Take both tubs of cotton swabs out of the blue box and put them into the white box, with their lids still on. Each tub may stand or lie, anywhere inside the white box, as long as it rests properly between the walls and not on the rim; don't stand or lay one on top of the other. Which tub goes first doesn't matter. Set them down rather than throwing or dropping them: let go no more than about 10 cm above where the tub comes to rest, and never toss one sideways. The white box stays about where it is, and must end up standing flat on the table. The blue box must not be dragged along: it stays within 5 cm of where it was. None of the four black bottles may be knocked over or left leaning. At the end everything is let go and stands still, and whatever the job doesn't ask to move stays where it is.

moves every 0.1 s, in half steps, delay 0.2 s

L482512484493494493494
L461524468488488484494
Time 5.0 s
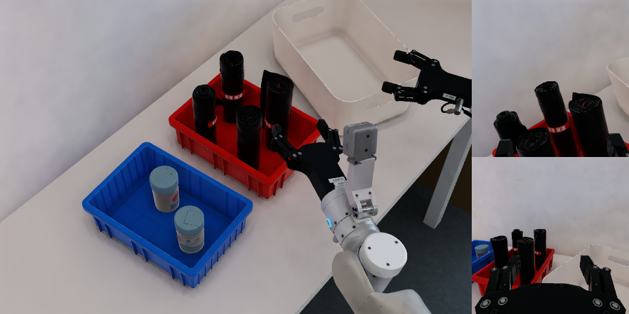C552 R562711471407496537463501407073e696717411 L521707436464499593591522535073e575712299

L450524459485484481500
L450524462483484483500
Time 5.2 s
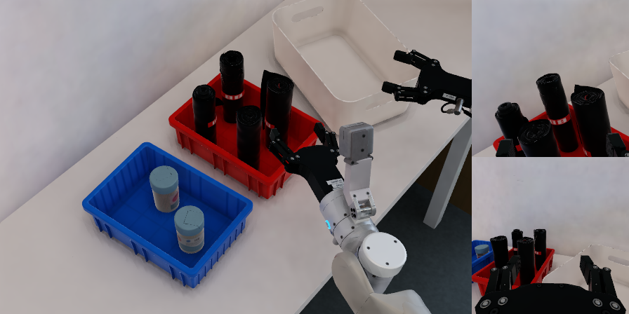C552 R562711471407496537463501407073e696717411 L517710433461506592591518538068e575712298

L448522466483484483500
L445522469485484481500
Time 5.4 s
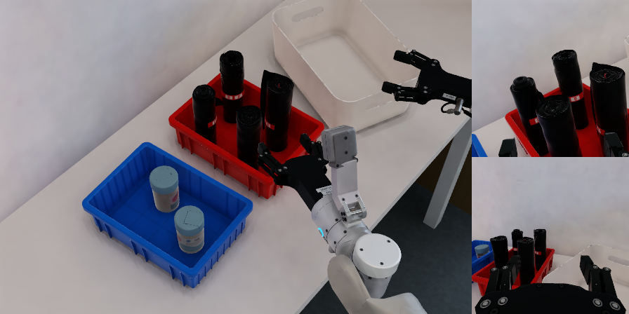C552 R562711471407496537463501407073e696717411 L512714429456515589590514542068e575712298

L441518476485484481500
L440518480483484483500
